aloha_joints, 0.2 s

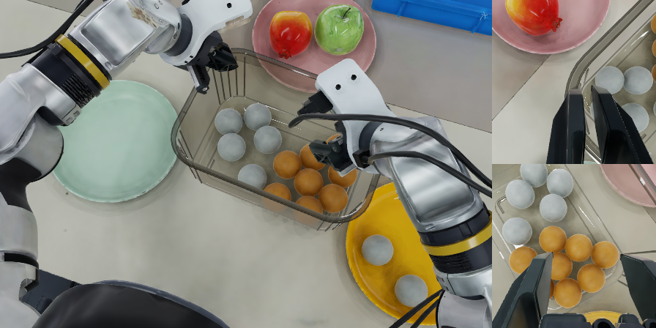R joints -74 -44 39 1 48 80 29, 350 -56 124, 33 44 -84, 81 -59 1, 52. L joints -83 45 -60 36 -50 52 -43, 414 97 122, 39 -46 -80, -75 -66 1, 7. Camera 68 -43 695, 35 12 -93, 33 -94 0
[-1.457, 0.778, -1.045, 0.635, -0.864, 0.906, -0.746, 0.08, -1.284, -0.771, 0.679, 0.018, 0.834, 1.399, 0.498, 0.63]

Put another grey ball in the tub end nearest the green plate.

[-1.457, 0.778, -1.045, 0.635, -0.864, 0.906, -0.746, 0.00, -1.191, -0.967, 0.505, -0.170, 0.957, 1.454, 0.524, 0.64]
